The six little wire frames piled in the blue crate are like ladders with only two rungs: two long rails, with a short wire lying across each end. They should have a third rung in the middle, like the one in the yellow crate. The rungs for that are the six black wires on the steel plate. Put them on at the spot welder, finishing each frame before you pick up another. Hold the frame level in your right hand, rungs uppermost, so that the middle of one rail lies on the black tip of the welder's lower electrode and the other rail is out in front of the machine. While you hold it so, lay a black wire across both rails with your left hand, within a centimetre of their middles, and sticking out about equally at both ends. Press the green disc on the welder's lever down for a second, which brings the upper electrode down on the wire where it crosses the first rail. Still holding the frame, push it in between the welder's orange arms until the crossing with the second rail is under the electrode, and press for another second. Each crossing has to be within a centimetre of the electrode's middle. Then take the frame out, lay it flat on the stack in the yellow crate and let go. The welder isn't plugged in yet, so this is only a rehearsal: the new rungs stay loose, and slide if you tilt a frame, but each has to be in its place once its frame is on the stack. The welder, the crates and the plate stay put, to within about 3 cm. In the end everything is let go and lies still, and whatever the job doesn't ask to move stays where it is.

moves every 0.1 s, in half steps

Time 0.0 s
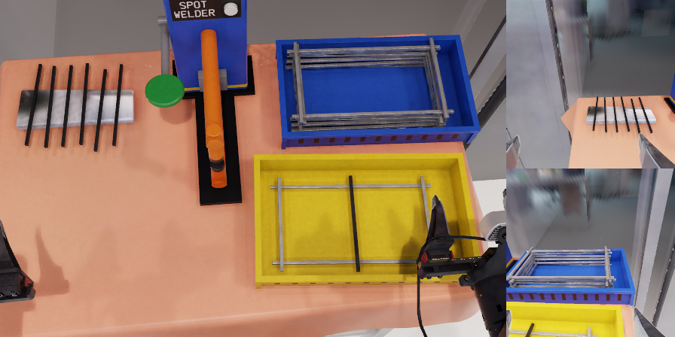C566 R568672316492513599600504508082 L415665308490504599599506510082

R501504513492500500500 L500504508497500500500
R504508524484500499500 L499510516493500499500
R507504552469500497488 L497516537487502499490
R509502576458500494488 L496518552484504499490
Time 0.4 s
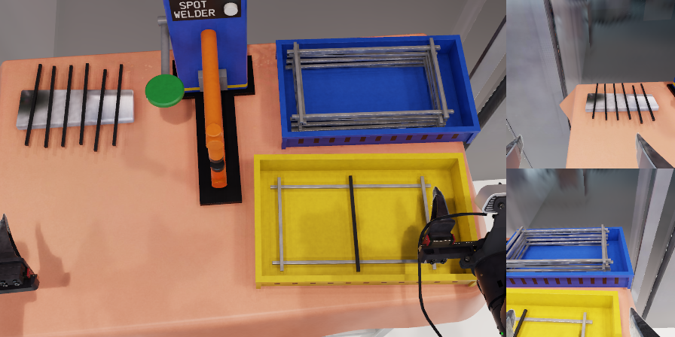C566 R569676323493533594600504506074 L414672313490515598599506509076

R512506593449498494485 L495520574480506497483
R513514595443498495490 L496520589477506497487
R513524592439498493486 L497526596475506497482
R513532586436498493490 L495532596472506497488
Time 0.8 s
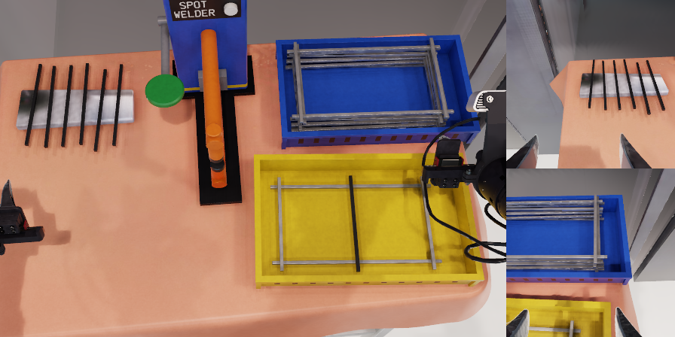C566 R572679343495567574600503504055 L413680330493537593600504505053

R514534582434500493485 L495538596470508496482
R516534581432500495490 L496546595467508496487
R517534576431500493486 L497552591465508496482
R519536572429500492490 L497552588463508497488
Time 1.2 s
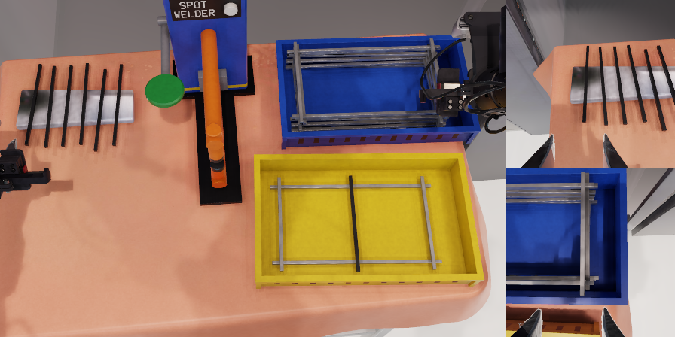C566 R574684364497591541600501504037 L412690349498556583600502501030

R516534564429500492486 L497546574466508497486
R516530558431500493491 L497542559470506496491
R511522531446500494492 L500530537479504496493
R509514506460500497500 L500520523486504497500
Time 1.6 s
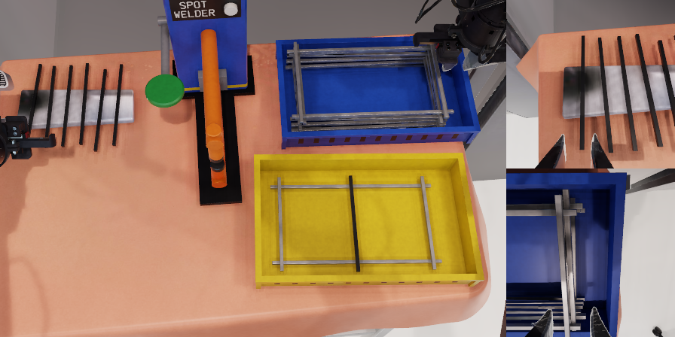C566 R577690380501600507600499503023 L411697361502569572600500498017

R504500490477500497500 L501508510493502499500
R503498483487500499500
R501496484494498500500
R500496492
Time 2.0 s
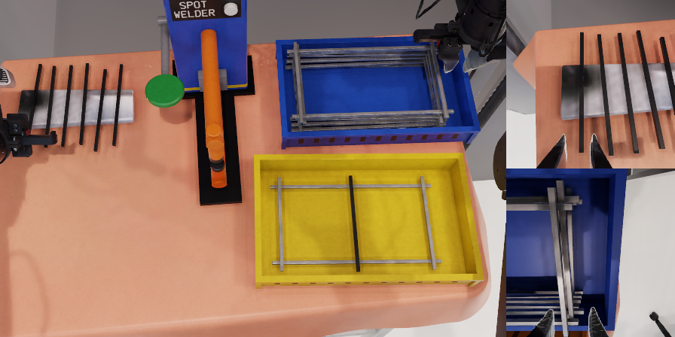C566 R577691379501600500600499503022 L411698361502571571600500497016

R500496494
R500490497
R501492496
R501496496
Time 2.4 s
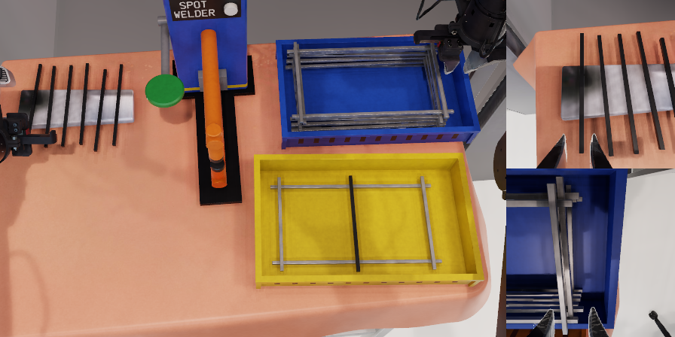C566 R577690378501600499600499504022 L411698361502571571600500497016

R500496497
hold
hold
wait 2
R496504504 L499506504
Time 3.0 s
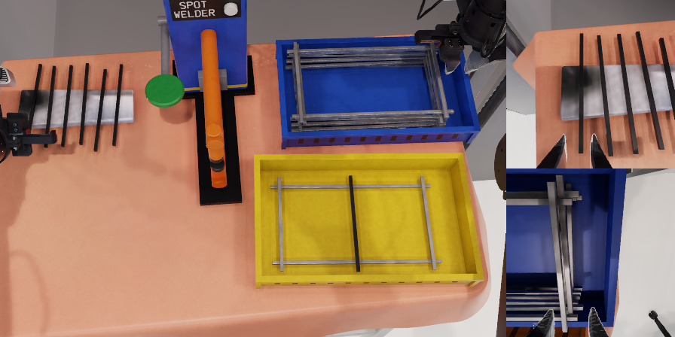C566 R577690378501600500600499504022 L411698361503571571600499497016

R493506507 L500514508
R486520511 L499532521
R479536516 L499544533504502499500
R482544516497500497500 L499548533
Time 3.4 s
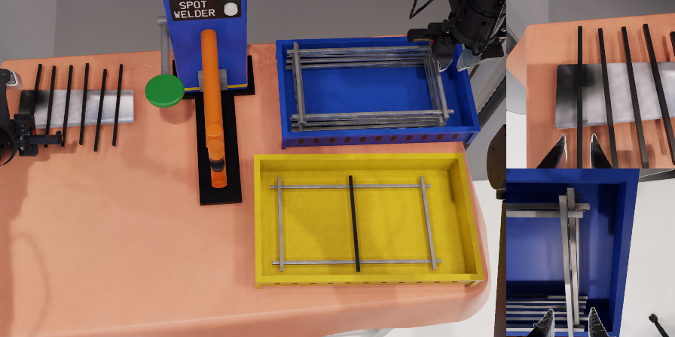C566 R575692380501600500600499505022 L411706365504572570600499496016

R489546509 L500544528
R497542506 L499532518
R500536506 L499526510
R501520507 L499518504
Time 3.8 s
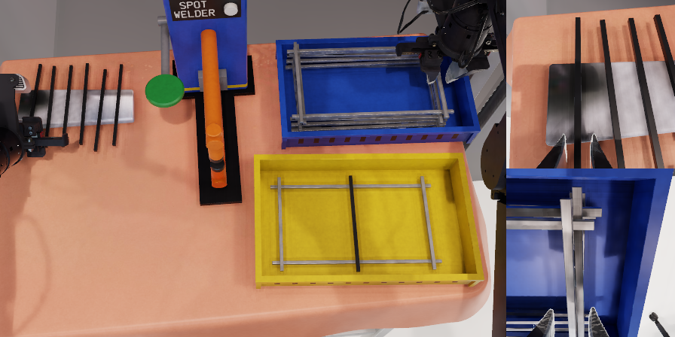C566 R573700380502600497600498506022 L411712368504570571600499496016

R501510507 L500516500
R501502507 L500508500
R500500506 L500506500
R500498503503502500478 L500506500500500500484
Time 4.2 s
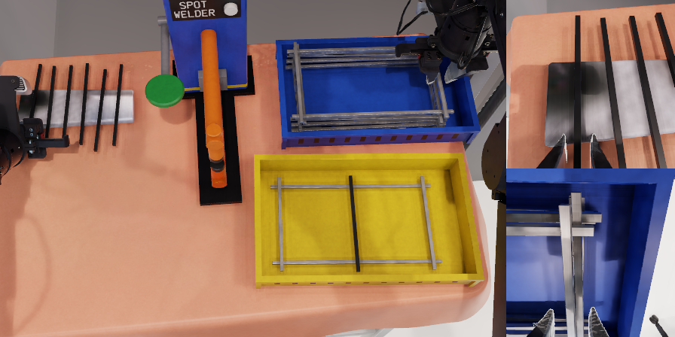C566 R573701381502600499600498505016 L411713368503570571600499497011

R500498503501502501478 L500504500500500500484
R501496504501502501491 L507504499
R501498504 L507506499
R500504500 L507506499
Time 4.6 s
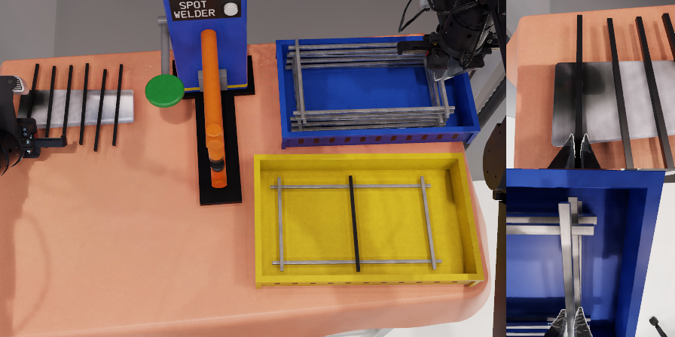C566 R574700381502600500600498505005 L410713368502570572600499497005

R499506499 L507504499
R499506499 L507506499
R499506499 L507506499
R499506499 L507504499
R497504500 L507504499
L507506499
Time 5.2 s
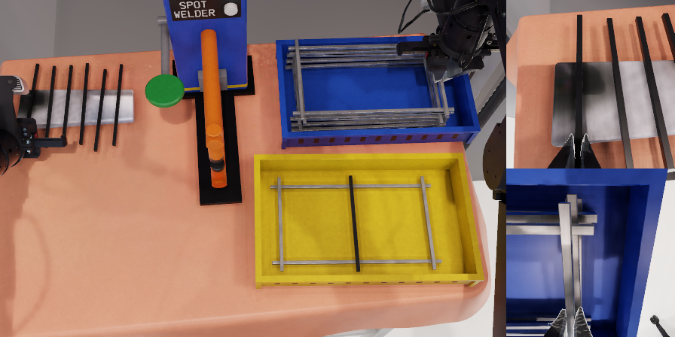C566 R574700381502600499600498504005 L410713368503570572600499497005

L507506499
L507506499
L507506499
L507506499
R500494500 L504498499
R500490500 L500490500500500500497
R499470490 L501468499
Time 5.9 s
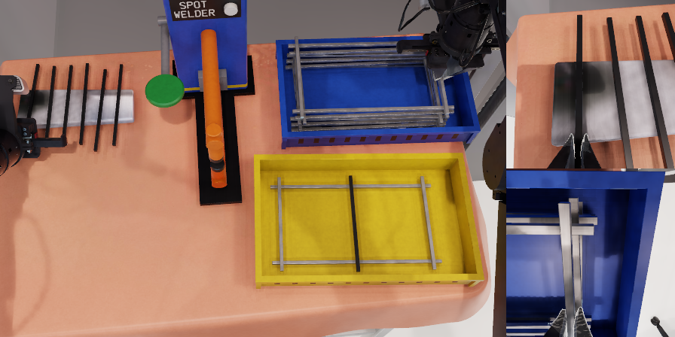C566 R574699381502600500600498504005 L410712367503571571600499497005

R497454477 L503446497
R496458439 L513428484
R493464408 L524426467
R487476391504498499496 L544432436499494501497
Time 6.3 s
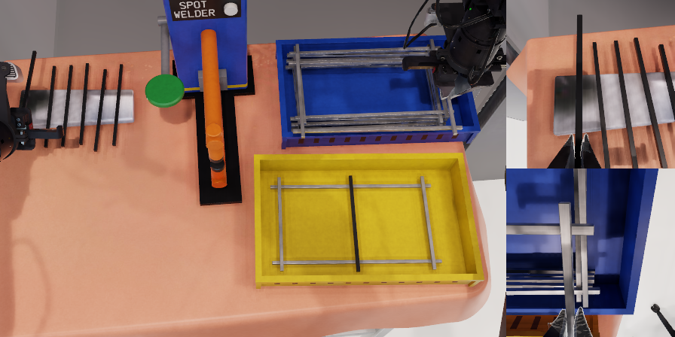C566 R573693367502600497600498504005 L414699364504569572600499496005

R484482385506496500496 L558440414497492500497
R486484378 L563442402497490500497
R488484376 L562440401499490499497
R484486374 L565444401499488499497
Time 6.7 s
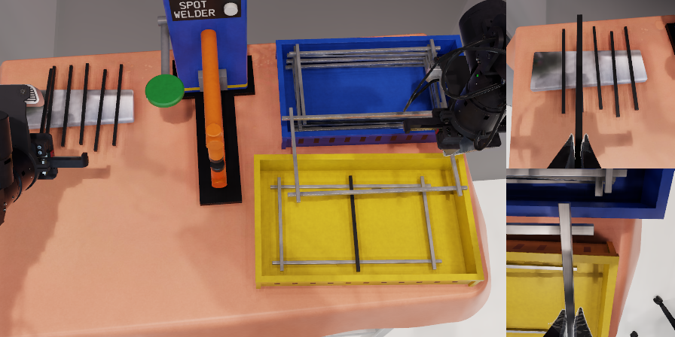C566 R570690341502600498600499506005 L428685346502569572600499498005

R481488374504498499496 L568452401497488500497
R456490388 L576466404496488501497
R433490403 L582478406496488501497
R398494438 L587496412497488500497
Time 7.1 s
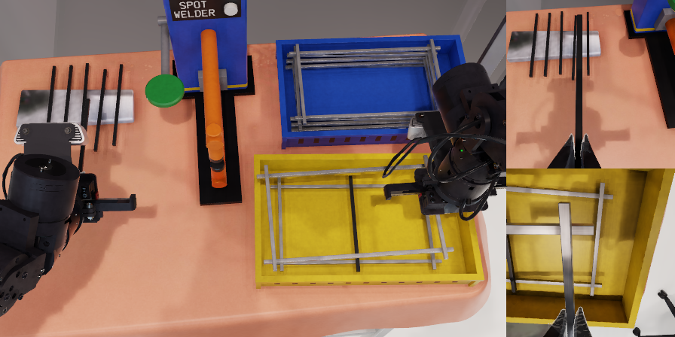C566 R559688320502600500600498509005 L446678328501570572600499499005

R381496466499502499496 L589506419497488500497
R371500490 L595518430500488500497
R373500503500506500496 L599522440501488501497
R380500507501508499496 L588522452503488500497
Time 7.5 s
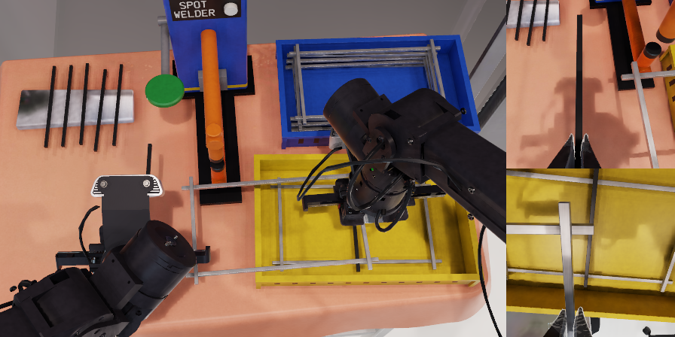C566 R533688318501600499600499510005 L468682314501572570600500499005

R385500507501506499496 L573518460504488499497
R421500506 L547512476506488500497
R452502503 L525506486506490500497
R483500503 L506498497507492501497
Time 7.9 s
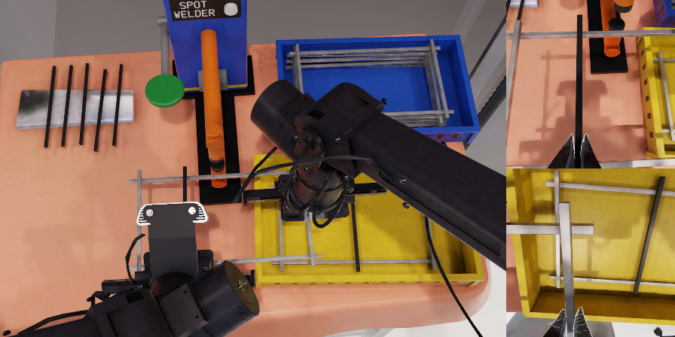C566 R518688319501600499600499508005 L478685309499572570600499502005

L496496501506494503497
R504500501 L492494506506496503497
R504500501 L492496506504496504497
R504500501 L492496506504496504497
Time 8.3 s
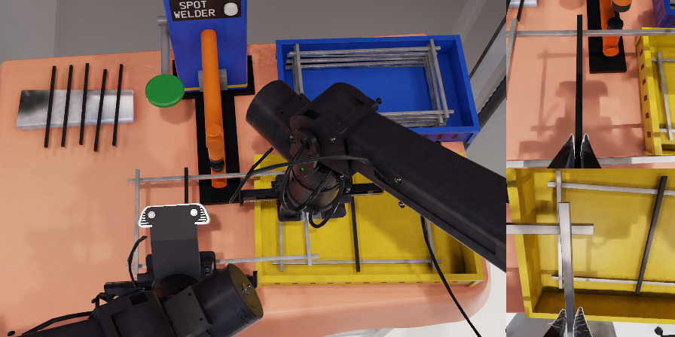C566 R518688319501600499600499508005 L478685308499571570600499503005

R504500501 L492496506506496503497
L493496504
L496498501
hold
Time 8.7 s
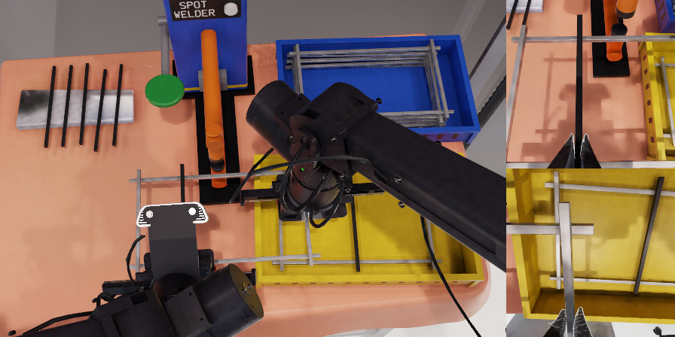C566 R518688320502600500600498508005 L477684309497570571600500504005

hold
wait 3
R497502514 L510506510
R494502528497498500496 L521512518
R494502537 L540522534
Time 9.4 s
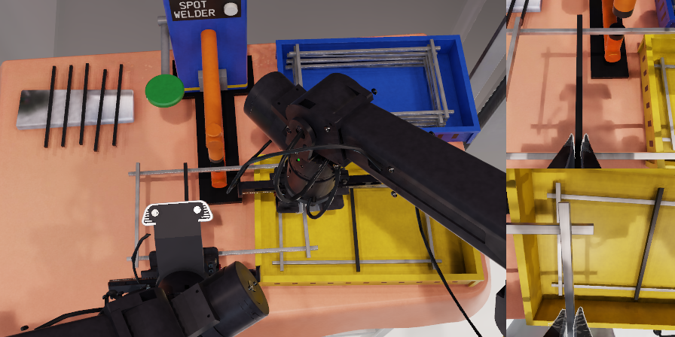C566 R518688322503600500600497507005 L478685310496570572600500505005

R494502534 L554524542497500497497
R496504518 L552520538
R497506506 L548514525
R499512499 L530514513
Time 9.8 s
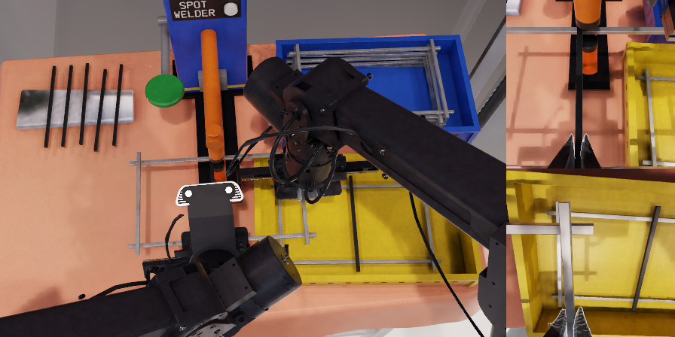C566 R518689327503600499600497508005 L487689317496570572600500506005

R499518499 L514516503
R499514499 L507512499
R497506500 L504512499
R497502500 L504510499
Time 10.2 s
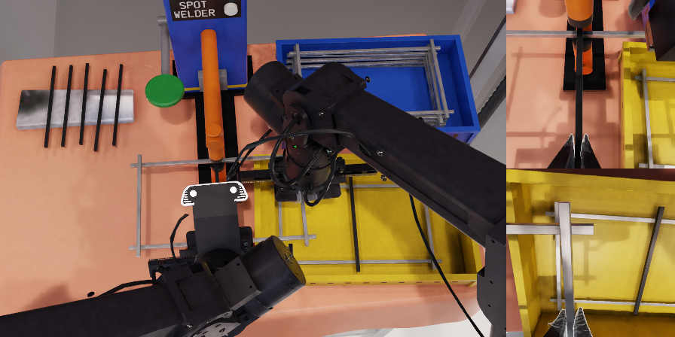C566 R517691327503600499600497508005 L488691318496569572600499506005

L504508499
L503506497497502500514
L503504497497502500512
L504504499497502500508
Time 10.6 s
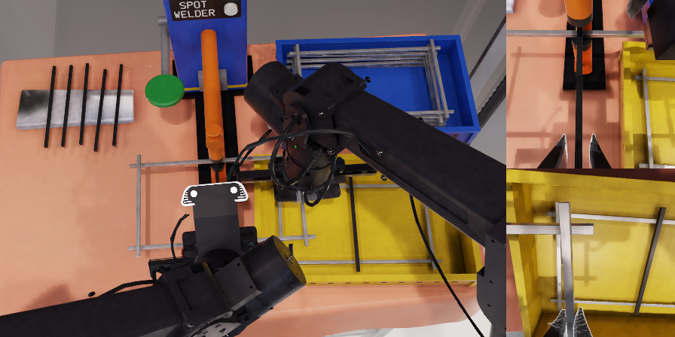C566 R517691327503600499600497508005 L488691318496570572600499506015

L503504497
hold
hold
hold
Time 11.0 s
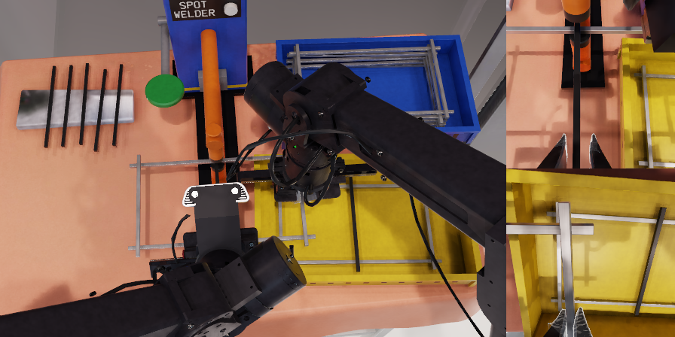C566 R517691327503600499600498508005 L488691318497570571600499506016

L500484500
L500468500
L473446499500508500500
L446432494500516500500
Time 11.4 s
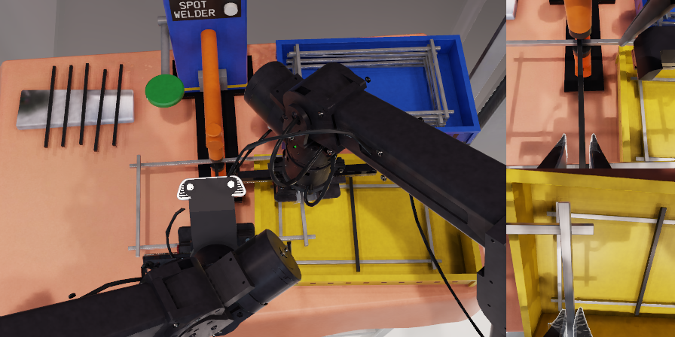C566 R517691327503600499600498508005 L486684318500570571600498502016

L434418516500528503500
L435414537500538506500
L452438571501540504500
L471462598501538504500
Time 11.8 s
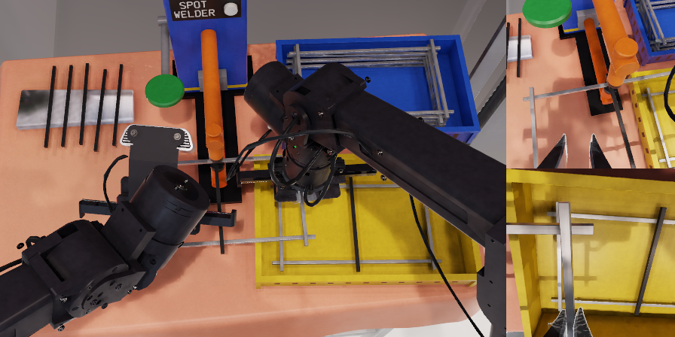C566 R517691327503600499600498508005 L475671325511570570599498487016

L486476619503536503500
L490476632504536501500
L492476624503532500500
L493478615503530500500
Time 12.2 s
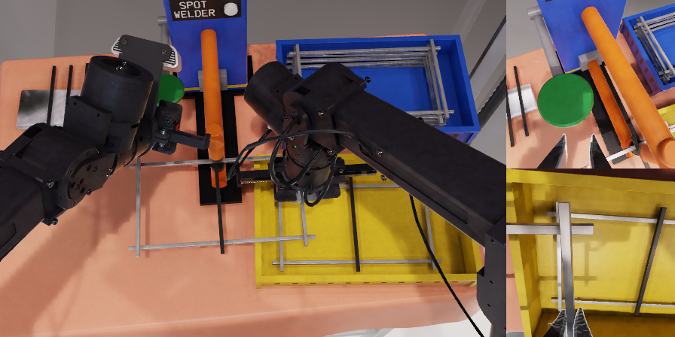C566 R517691327503600499600498508005 L471667352524571566594499467016

L497498576503524500500
L500522542501516499500
L507530518501510499500
L509528508503504497500
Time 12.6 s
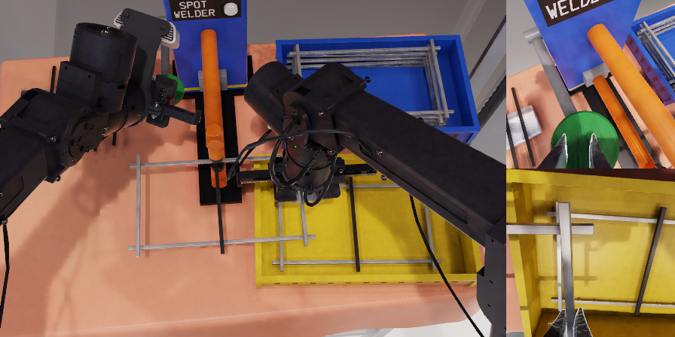C566 R517691327503600499600498508005 L470671360528571564592500460016

L506530503
L504538499
L501532496
L501524493
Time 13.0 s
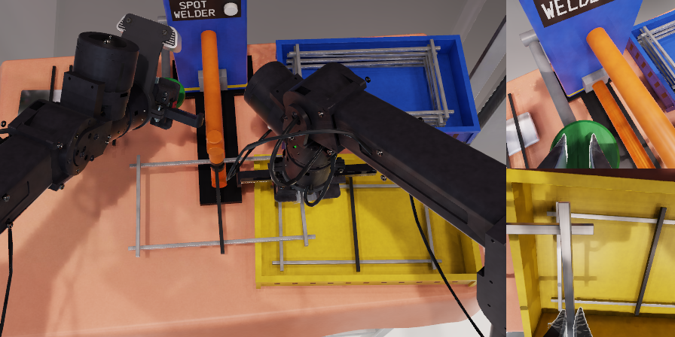C566 R517691327503600499600498508005 L471673362530568567592500460016

L501520493
L501520493
L500518492
L500518492
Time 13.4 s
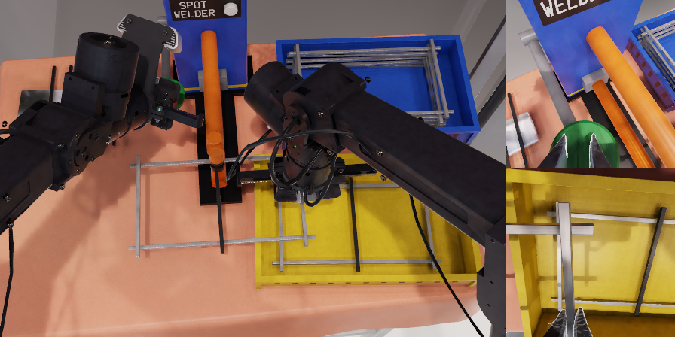C566 R517691327503600499600498508005 L471674362529568567592500460016

L500516492
L500514492
L501514493
L500512494
L499512493
L500512492
L501492493
L500470494
L499468493
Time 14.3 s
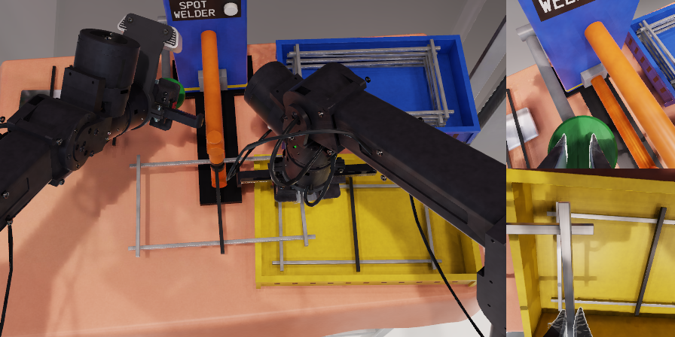C566 R517691327502600499600498508005 L471673361529571564591499459016

L501466499
R499496510 L500470503
R497490520 L500474506507500499500
R496488550 L500476506507500499500
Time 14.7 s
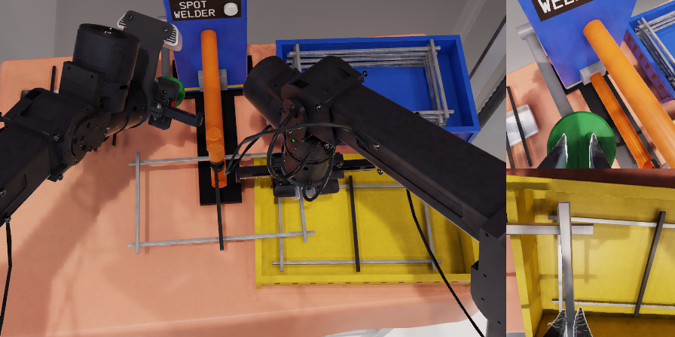C566 R517690329503600498600497508005 L471672360529572563591499459016

R495486571 L501476504507500499500
R495488585 L501476504507500499500
R497488585 L500476506507500499500
R496490581 L501480507507500499500
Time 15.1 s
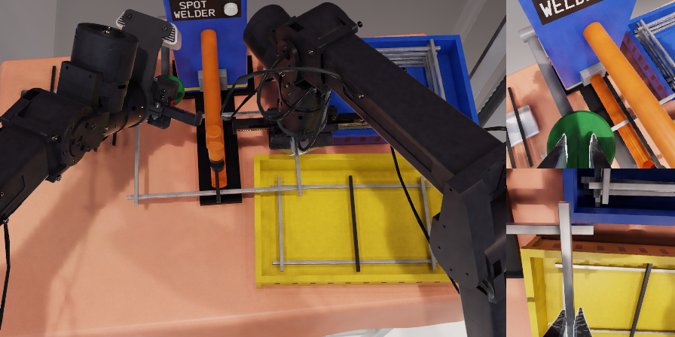C566 R516689346503600499600497507005 L470671360529572563591499459016

R496492578 L501486507
R496494555 L500488506
R499496535 L500488506
R500494514 L501490504
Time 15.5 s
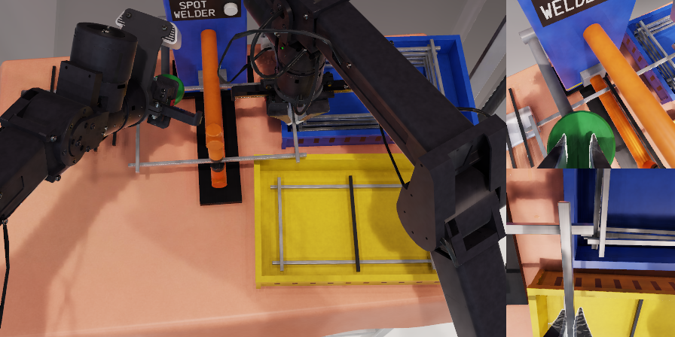C566 R515689356503600498600497508005 L471671360529571563591499459016

R499494504 L501490504
R499494501 L501492504
R497494503 L500496503
R497494503
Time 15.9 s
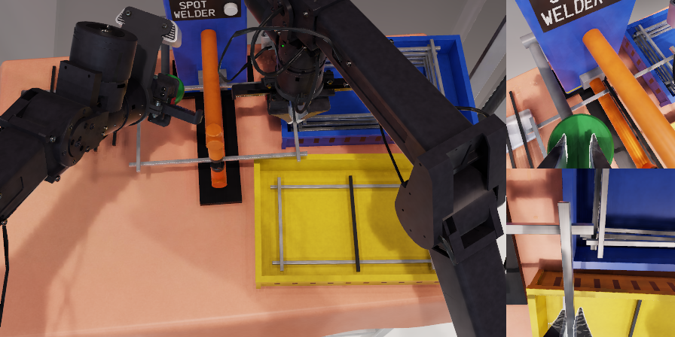C566 R515689356503600498600497508005 L471670360530570564591499458016

R497496503
R499496501
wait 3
R497508503
R497516503500498500496
R499518501 L500514500
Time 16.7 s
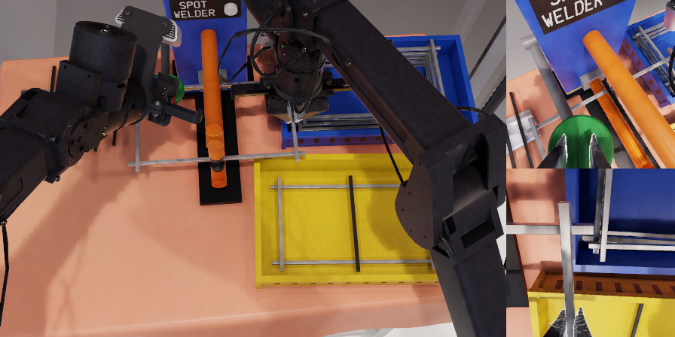C566 R515689357503600498600498509005 L471670361530570565591499458016

R499516499 L503528500
R499510499 L503536500
R499502501 L501540501
R500500500 L500538494
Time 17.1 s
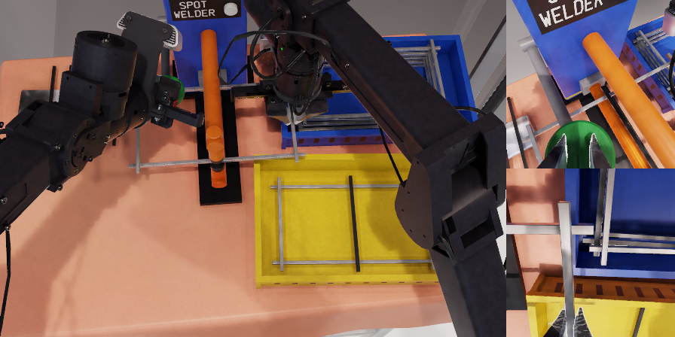C566 R515691357502600498600498509005 L471672362531567567591499459016

L499532493493500501500
R500504497 L497528492492500503500
R500504497 L497526492492500503500
R500504497 L497526492492500503500
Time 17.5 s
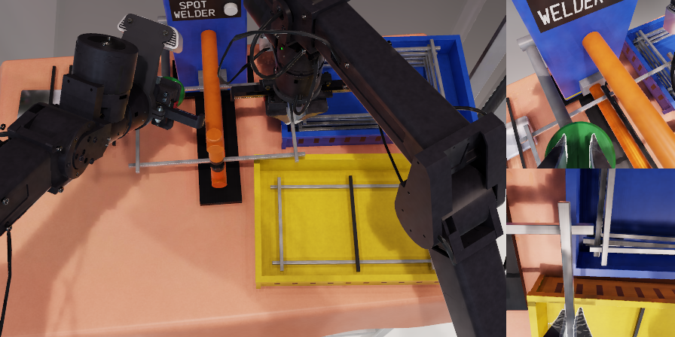C566 R515690357502600498600498509005 L471672362531567568591499459016

R500504497 L497526492492500503500
L497524492492500503500
L497518492494500503500
L497514492494500503500
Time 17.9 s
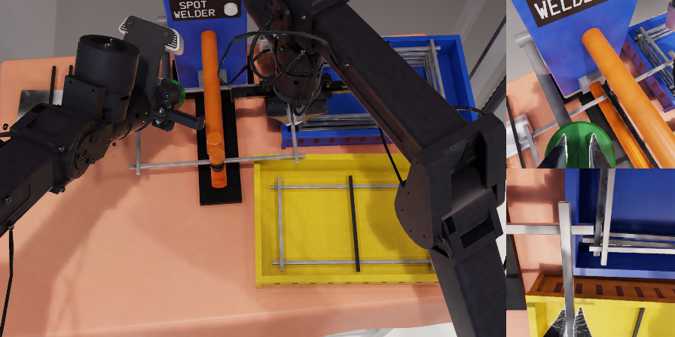C566 R515691357503600498600497509005 L471674362531567567591499459016

L496514493494500503500
L497512494
L499512493
L497490494
L497468494
L499464496
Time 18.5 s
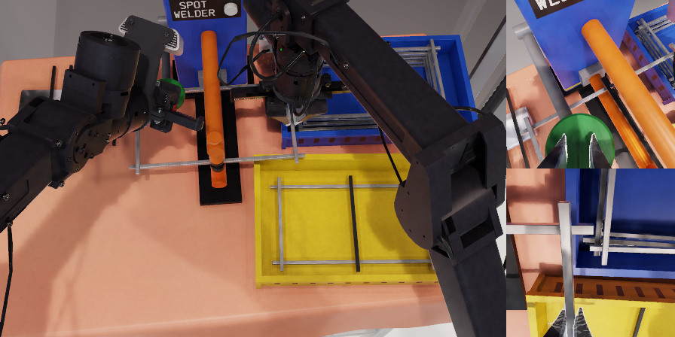C566 R515691357503600498600498509005 L471674360530571563591499458016

L501464501
R501494487 L489464506508498497500
R504490473 L475464506510496496500
R508486441 L442462504510492496500
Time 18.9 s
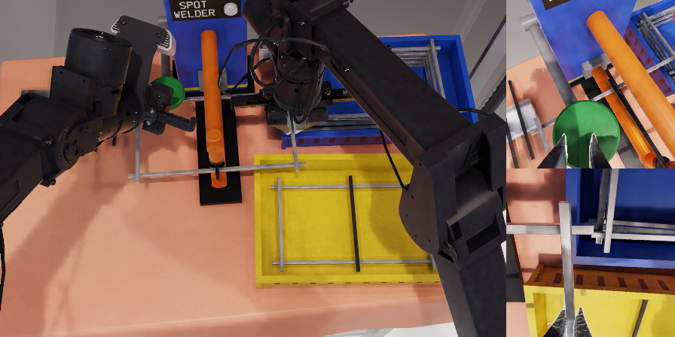C566 R515692354503600496600498510005 L469673358529573562591498459016

R507486417 L418460503511488497500
R504484405506502503496 L404464503511486497500
R501488405507502504496 L407462506514488497500
R505492404506504503496 L414468516518486496500
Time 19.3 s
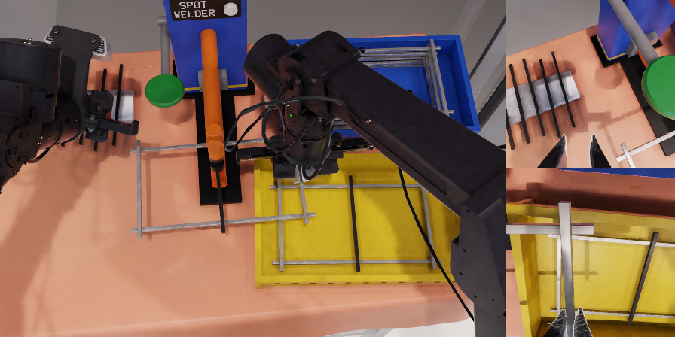C566 R517690331504600496599497511005 L447674355521576562595498470016

R505494404506504503496 L418482520520484497500
R525496424 L425504527520482497500
R547496445 L432512534523480497500
R581498479 L442522541523480497500
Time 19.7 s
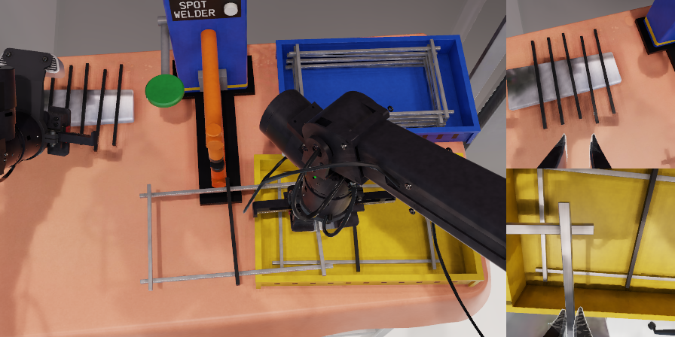C566 R524690316503600496600498509005 L432685354513577563598498482016

R603500504 L446532545524478499500
R616502517 L448534547523476500500
R616502517503496500496 L445528550523476500500
R609512521503496497496 L458508548524480501500
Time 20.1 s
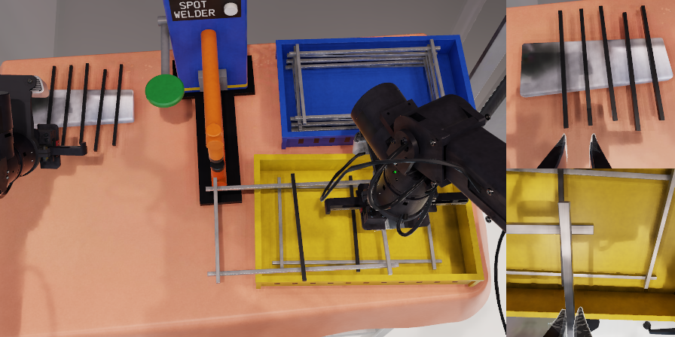C566 R546691318503600497600498506005 L422700356504577564600498496016

R605522525503498500496 L470492544524486501500
R591536534503502500496 L485470541523492500500
R578544541503504500496 L493460538523496500500
R551538534503504500496 L496456535521498501500
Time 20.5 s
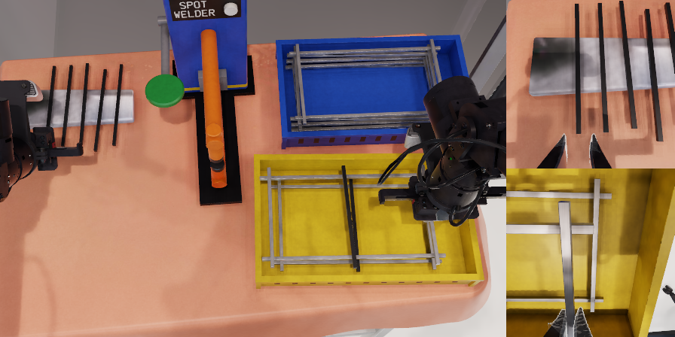C566 R563697323503600497600497503005 L419703357501576565600499500016

R534528525 L497456534521498501500
R514514514 L497458534520498500500
R504506507 L497458534520500500500
L499464527517500500500
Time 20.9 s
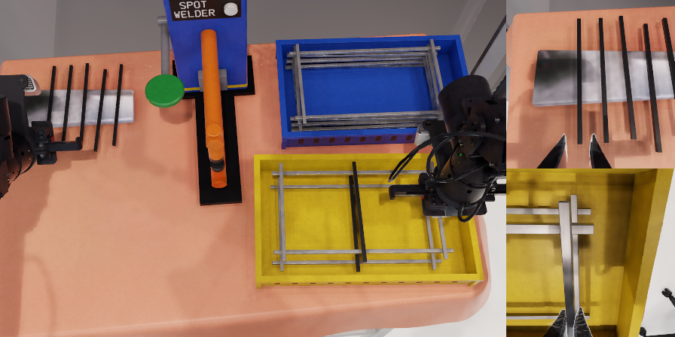C566 R566700325503600498600497502005 L419700359500573569600499501016

L500474517511500500500
L500486508
L501494504
L500496503
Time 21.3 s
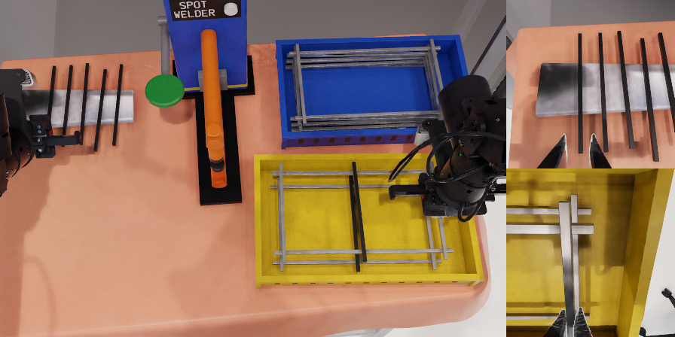C566 R566700325503600498600497503005 L419698361500570571600499501016

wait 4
R501510501
R501520501
R501536501
R500546500
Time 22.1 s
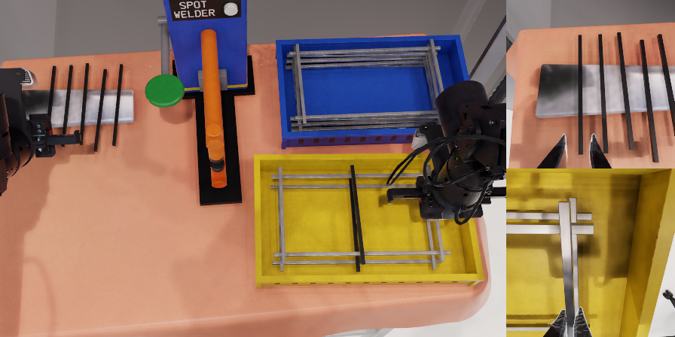C566 R566705325503600498600497503005 L419698361500570571600499501016

R500542503
R500532503
R500520503
R500514500
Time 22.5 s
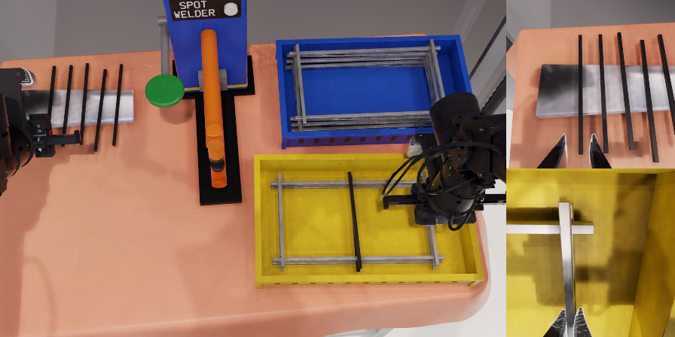C566 R566710326503600498600497503005 L419698361500570571600499501016

R501508499
R501504499
R500500497501502501518
R500500497500502500518
